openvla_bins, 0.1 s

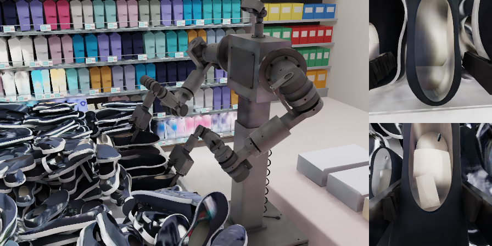R -282 77 1999, -44 89 15, -35 -32 88, 52. L -81 285 1911, -51 84 21, -34 -41 85, 90. Camera 1068, 0 -94 -34

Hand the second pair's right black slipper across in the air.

128 132 130 128 128 128 32 128 129 128 128 127 128 132
